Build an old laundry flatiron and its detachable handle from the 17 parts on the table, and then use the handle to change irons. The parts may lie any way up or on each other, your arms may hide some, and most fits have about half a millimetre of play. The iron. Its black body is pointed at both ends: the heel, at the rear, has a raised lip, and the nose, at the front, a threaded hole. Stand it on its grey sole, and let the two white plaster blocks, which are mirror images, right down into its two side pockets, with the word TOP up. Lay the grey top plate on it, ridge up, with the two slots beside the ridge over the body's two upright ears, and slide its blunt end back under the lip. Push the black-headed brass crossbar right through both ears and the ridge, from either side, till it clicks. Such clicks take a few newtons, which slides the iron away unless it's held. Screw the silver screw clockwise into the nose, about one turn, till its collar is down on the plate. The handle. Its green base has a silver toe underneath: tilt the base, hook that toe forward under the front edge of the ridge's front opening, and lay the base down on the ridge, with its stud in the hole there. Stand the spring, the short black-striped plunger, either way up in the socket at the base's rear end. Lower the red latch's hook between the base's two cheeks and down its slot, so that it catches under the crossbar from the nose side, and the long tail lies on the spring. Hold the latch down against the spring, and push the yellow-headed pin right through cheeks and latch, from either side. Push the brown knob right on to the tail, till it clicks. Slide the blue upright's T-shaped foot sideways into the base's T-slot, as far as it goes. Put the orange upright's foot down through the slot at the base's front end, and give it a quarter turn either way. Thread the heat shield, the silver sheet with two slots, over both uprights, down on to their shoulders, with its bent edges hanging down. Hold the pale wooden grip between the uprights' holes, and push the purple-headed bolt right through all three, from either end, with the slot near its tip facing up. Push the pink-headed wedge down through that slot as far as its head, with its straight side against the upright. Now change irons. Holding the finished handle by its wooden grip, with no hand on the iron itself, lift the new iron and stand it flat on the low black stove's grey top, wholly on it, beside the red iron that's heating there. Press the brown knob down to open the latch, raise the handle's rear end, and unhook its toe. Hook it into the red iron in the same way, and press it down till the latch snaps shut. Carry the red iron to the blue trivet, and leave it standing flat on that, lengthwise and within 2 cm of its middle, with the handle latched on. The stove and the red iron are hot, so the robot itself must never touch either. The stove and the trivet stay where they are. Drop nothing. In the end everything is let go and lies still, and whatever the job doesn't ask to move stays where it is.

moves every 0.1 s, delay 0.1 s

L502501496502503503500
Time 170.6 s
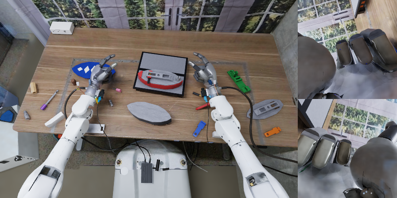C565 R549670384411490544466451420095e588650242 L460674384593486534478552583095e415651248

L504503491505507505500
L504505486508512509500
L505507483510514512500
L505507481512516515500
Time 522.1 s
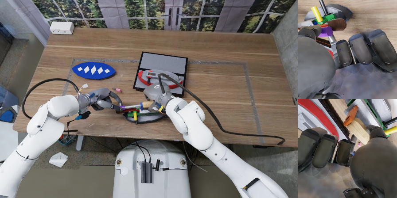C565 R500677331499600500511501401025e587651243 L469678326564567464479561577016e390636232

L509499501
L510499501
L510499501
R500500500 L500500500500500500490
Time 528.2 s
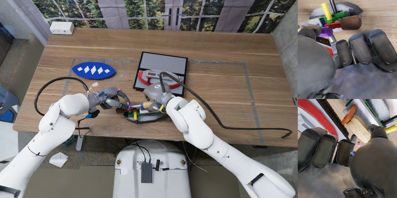C565 R500677331497600498510499401032e590648247 L478677328564568464479561577016e393638237

Re504496504
hold
hold
hold
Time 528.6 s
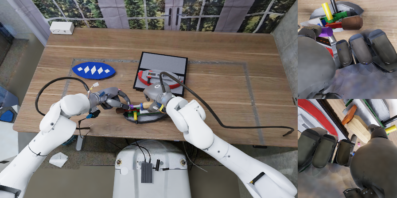C565 R500677331497600498510499401032e591647248 L478677328564568464479561577016e393639237

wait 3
L501500501
L502500502
L502500502
L502500501
L504500501
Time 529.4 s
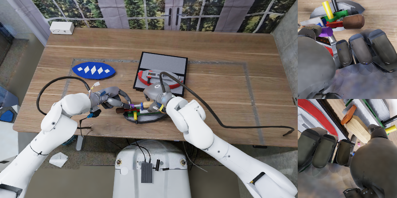C565 R500677331497600498510499401032e591647248 L479677328564568464479561577016e394639238

L505500501
L505500500
L505500500
L506500500
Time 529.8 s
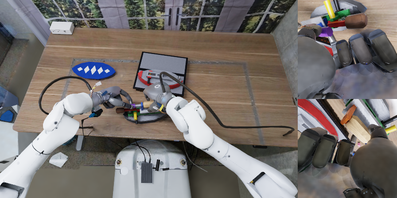C565 R500677331497600498510499401032e591647248 L480678329564568464479561577016e394639239

L507500500
L508500500
L508500500
L506500500
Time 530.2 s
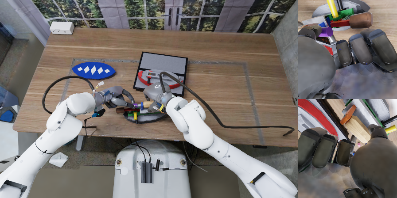C565 R500677331497600498510499401032e591647248 L483678329565568464479560577016e396640241

L506499500
L507499500
L508500500
L508500500
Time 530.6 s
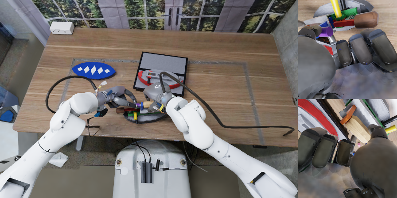C565 R500677331497600498510499401032e591647248 L485677329564568464479561577016e397641242

L505499500
L502500499
hold
hold
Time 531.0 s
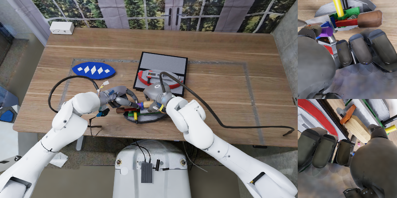C565 R500677331497600498510499401032e591647248 L487677329564568464479561577016e397641243

R500500500500500500507 L501500499501501500517
R500500500500500500507 L501500499501501500517
L500500499500501500512
hold
hold
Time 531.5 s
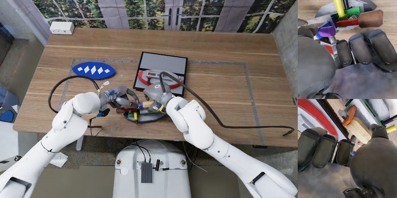C565 R500677331497600498510499401038e591647248 L487677329564568464480560577027e397641243

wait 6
R501491497 L499494508
R501482493 L497489516
R506474505499500500500 L484487522505504501500
R511472518498500500500 L473489522510508502500
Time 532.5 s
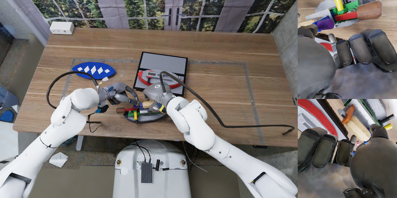C565 R500673328497600497511497401038e592646250 L486675333563568463481559578027e396639245

R526480539499501500500e515477526 L457497518516513505500
R537492550499502499500e521473522 L451504510518517507500
R548499547501503498492 L453508508518517509500
R547499536503501499492 L460508511518516511500
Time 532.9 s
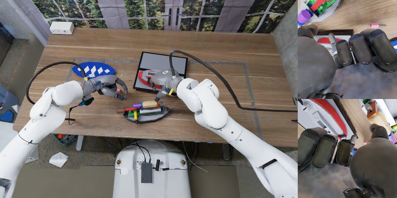C565 R509668341497600493511494401037e597639257 L471673339551580469497538592027e388632242

R540502522504501500500 L471509514517516514500
R531503512504501500500 L478508515516516516500
R516504503 L488506517515515517500
R507503501 L493506519515514518500
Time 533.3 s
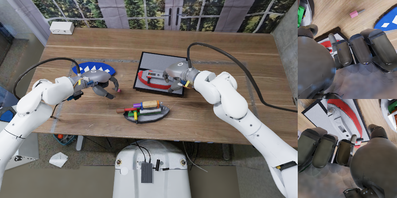C565 R522667349496600499511499401032e604634253 L459676344526595481514515598027e384626243

R502502500 L500509520513514519500
R502502500 L503512520512514520500
R502502500 L510518522509512522500
L513524523506510524500
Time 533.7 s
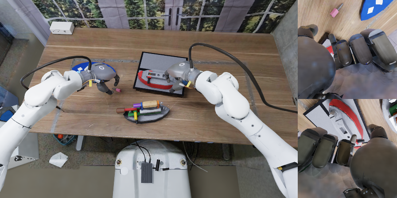C565 R523668349497600499511499401032e605634253 L457681353493600498530504595027e387625252

L520529521502507523500
L523532519499504522500
L521526514498502516500
L517519510499501511500
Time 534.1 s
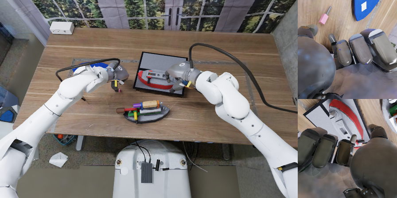C565 R523668349497600499511499401032e605634253 L462692362461592503535512593027e399630266

L507510507500500506500
L505504501
hold
hold
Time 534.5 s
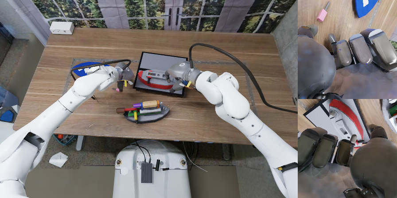C565 R523668349497600499511499401032e605634253 L464696364454589502534515593027e405631271

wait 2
L498507501
L494514502
L491522501500501500500
L488526500
L489523499
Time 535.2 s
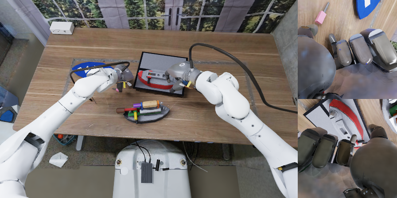C565 R523668349497600499511499401032e605634253 L463701366455589504535514593027e405631271

L493518498499501501500
L496514498499501500491
L497514498499500500491
L498509499
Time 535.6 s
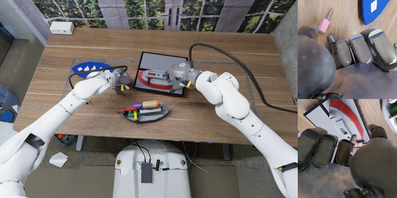C565 R523668349497600499511499401032e605634253 L460707366454589503536515592023e405632270

L501505498
L502501499500501500480
L502501499500501500480
L501501499500500500493
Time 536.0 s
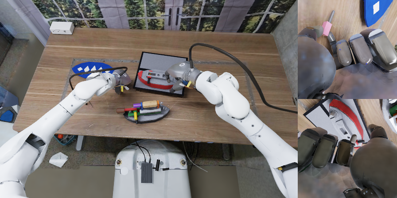C565 R523668349497600499511499401032e605634253 L459709365454589503536515592010e405632270

L501501499500500500493
L501501499500500500493
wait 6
L498490498
L497480496
L502467494501499494493
L509459491501498488493
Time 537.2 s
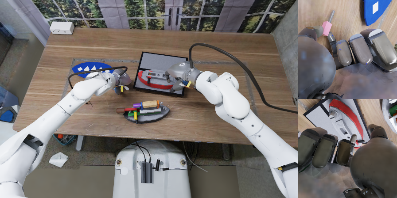C565 R523668349497600499511499401032e605634253 L460705363456590502536516592010e403631268

L521459486501496480493
L531462484501495474493
L536462480499493473493
L537460479497492473493
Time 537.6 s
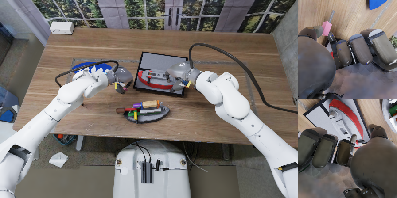C565 R523668349497600499511499401032e605634253 L472690356485599499534506594010e397631261

L539457480497491473493
L537457480497490474493
L541457478496490473493
L542458477495490473493
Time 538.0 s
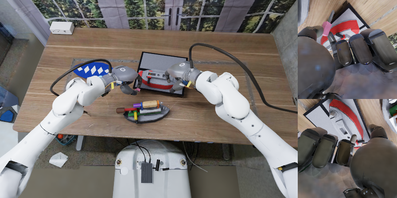C565 R523668349497600499511499401032e605634253 L489673346525597494523500597010e396637250

L543463476494488474493
L545467475493488474493
L543478475492489477493
L537488478491490481493
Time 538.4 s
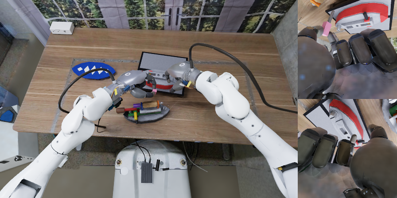C565 R523668349497600499511499401032e605634253 L507659337559580493507504600010e404647240

L520505485494495489493
L505517493498498496493
L496514501
L497505501
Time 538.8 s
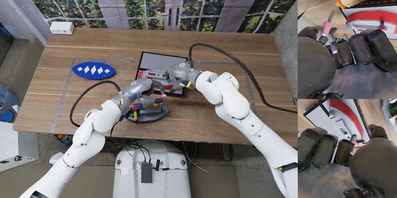C565 R523668349497600499511499401032e605634253 L515661332570571492501510599010e410652232

L498499502
L498499502
L498499502
L498499502
L498499502
L499499502
hold
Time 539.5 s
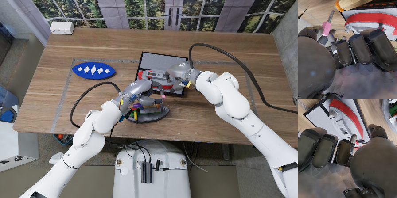C565 R523668349497600499511499401032e605634253 L514662332570571492501510599010e410652231

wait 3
L499501499502499500493
L499502498504499500493
L499504494505499500493
L499504494505498500493
L500504493505498499493
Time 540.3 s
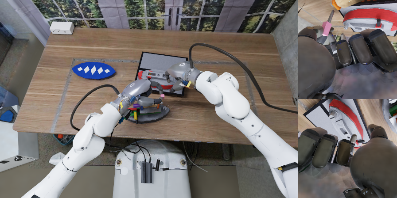C565 R523668349497600499511499401032e605634253 L513662332570571499498503600010e409652228

L501504494505499499493
L500505494504499500493
L499505494504498500493
L500503495
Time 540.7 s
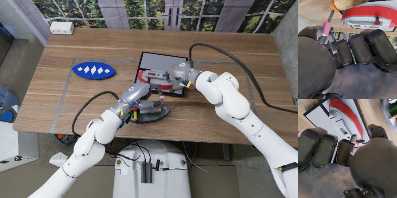C565 R523668349497600499511499401032e605634253 L512662331570571507495495600010e409652224

L502503496
L501501498
L501501498
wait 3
L500501500
hold
L499503500
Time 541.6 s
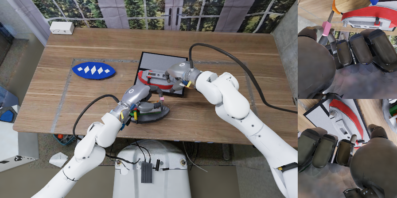C565 R523668349497600499511499401032e605634253 L513663330571570508495494600010e409652222

L499503500
L499504500
L499504501
L499504501
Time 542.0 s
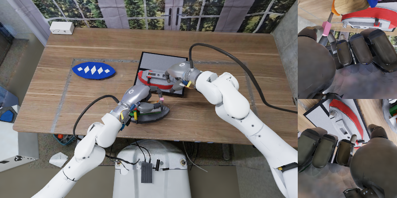C565 R523668349497600499511499401032e605634253 L512664330571570508495494600010e408652222

L500505501
L500506501
L500507501499500500493
L500507501
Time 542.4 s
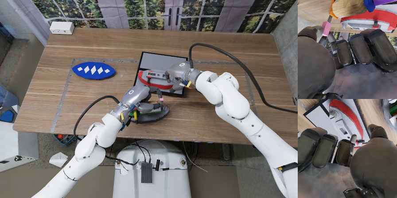C565 R523668349497600499511499401032e605634253 L512666330571570508495494600010e408652222

L500507501498500501493
L500504501
L501504502
L501506502499499501493
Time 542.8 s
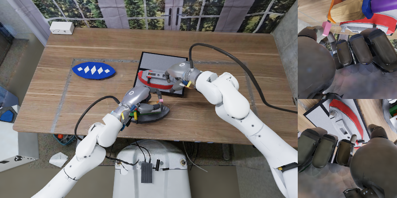C565 R523668349497600499511499401032e605634253 L512669330570571507495496600010e409652222

L500506502
L501505502499500501493
L501506502499500502493
L500505502
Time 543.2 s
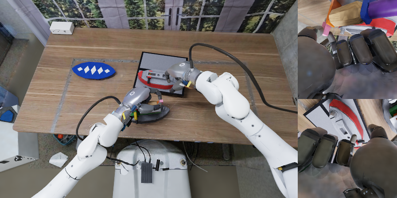C565 R523668349497600499511499401032e605634253 L512671331569573506494497600010e409652223

L500503501
L500503500
L500503500
L500502500
L500502500
L500502500
L500502500
L499502500
L499502500
L500500500
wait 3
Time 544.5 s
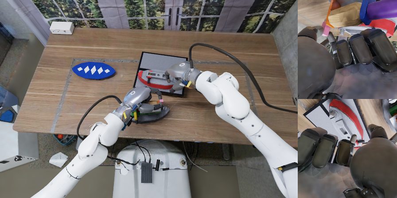C565 R523668349497600499511499401032e605634253 L513671331568573506494497600010e409652224

hold
L500500500500500500517
L500500500500500500517
L500500500500500500511
L501496500
L500496500
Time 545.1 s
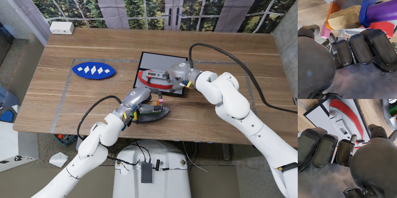C565 R523668349497600499511499401032e605634253 L512672331568573505494498600022e409652224

L500497500
hold
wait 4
L497491499
L493482497
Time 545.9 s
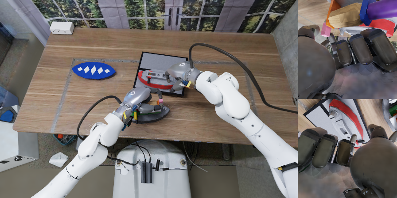C565 R523668349497600499511499401032e605634253 L512671331568573506494497600022e409652224

R494494496 L482474500496502502500
R487489493 L472471503492504505500
R473484485500499501506 L457471521493505509496
R464483480500499501506 L448476533493505510500
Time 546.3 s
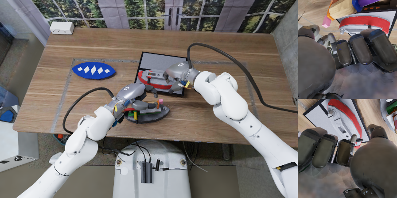C565 R521666347497600498510498400033e603635254 L505663330565576494500507600022e403648228

R454493473501499501508 L443482543496502511500
R447503469501499502506 L443486546499500511500
R448508466499498502513 L446489545500499509493
R454506469499498502512e480508511 L447491545501499509493
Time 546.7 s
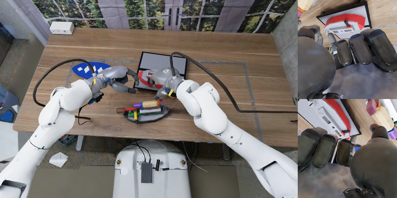C565 R505664338496600500509500400042e596640257 L484658344553584486503515599018e395639241

R466501478499498501506e487502513 L449493546502498509494
R475499483 L451494548503497508500
R486497492 L455497549504497507492
R493498496 L457499551506496507495
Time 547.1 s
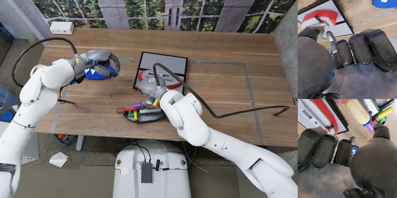C565 R493666330496600498510499401050e590642260 L465656361543590490499512599003e392632251

R498498500e505493506 L463499548506496506500
R499498500e506491508 L469500544506496505500
R499498501 L478500534505497504500
R499498500 L485501524503498502500
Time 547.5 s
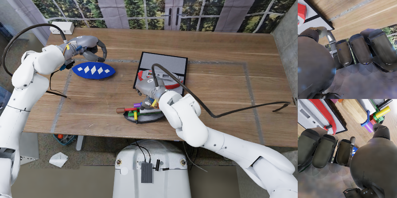C565 R492665330495600498510499401050e590641262 L450656379536593500494502600000e393628259

L493500513
L498500505
hold
hold
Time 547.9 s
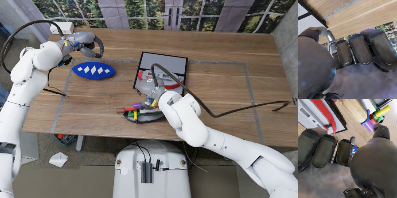C565 R492665330495600499511499401050e590641262 L447656384535594502492500600000e393627262

hold
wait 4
R502507500500500500496
R505514501
R508522499500500500500
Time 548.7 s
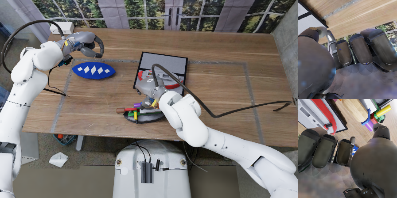C565 R492666330495600499511500401049e591641261 L448656384535594502492500600000e394627262

R510524500
R507521499
R504517500
R502514500500500500489e504499497
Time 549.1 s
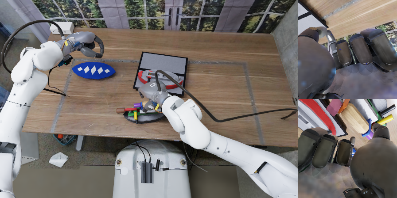C565 R495673330494600500511501401048e594641257 L448656384535594502492500600000e394627262

R501515499499500500489e503499497
R501510499
R501504500
R500502499500500500465
